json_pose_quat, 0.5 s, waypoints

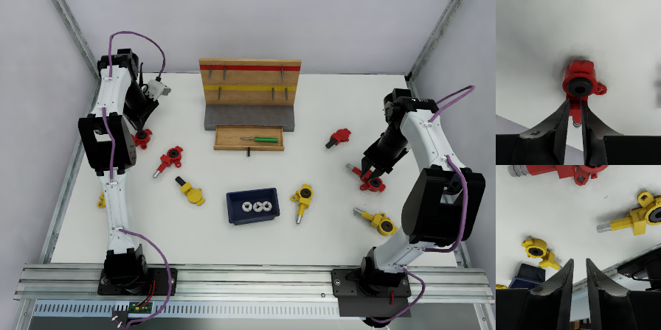R 261 -307 125, -1 1 -100, -75 -67 0, 14. L 469 369 58, 6 -6 -100, -64 -77 1, 14. Camera -174 16 938, 50 0 -87, 1 -100 0
{"right": {"position": [0.261, -0.307, 0.125], "rotation": [0.002, -0.913, 0.409, 0.005], "gripper": 0.014}, "left": {"position": [0.469, 0.369, 0.058], "rotation": [0.020, 0.939, -0.340, 0.038], "gripper": 0.014}}

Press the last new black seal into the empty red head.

{"right": {"rotation": [0.003, -0.913, 0.408, 0.006], "gripper": 0.013}, "left": {"position": [0.467, 0.363, 0.042], "rotation": [0.020, 0.939, -0.340, 0.040], "gripper": 0.013}}
